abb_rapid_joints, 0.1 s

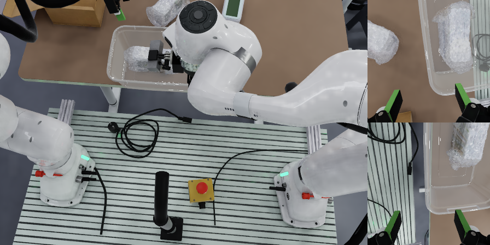R joints 37 -23 27 -140 0 125 -27, 219 -12 170, 18 0 -98, 98 3 18, 88. L joints -13 -8 -2 -125 -18 111 83, 447 227 162, -17 -26 -95, -98 -1 18, 88. Camera -217 -9 948, 35 2 -94, 8 -100 1
T_ROB_R: MoveAbsJ [36.6,-23.2,26.9,-140.0,0.4,124.8,-27.1], vmax, fine, tool0;
T_ROB_R: g_MoveTo 87.6;
T_ROB_L: MoveAbsJ [-12.5,-8.0,-1.5,-125.5,-18.4,110.6,83.4], vmax, fine, tool0;
T_ROB_L: g_MoveTo 87.6;

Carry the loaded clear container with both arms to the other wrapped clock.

T_ROB_R: MoveAbsJ [36.9,-23.5,26.7,-140.1,0.8,124.6,-27.3], vmax, fine, tool0;
T_ROB_R: g_MoveTo 87.3;
T_ROB_L: MoveAbsJ [-12.5,-8.4,-1.5,-125.7,-18.3,110.4,83.3], vmax, fine, tool0;
T_ROB_L: g_MoveTo 87.3;
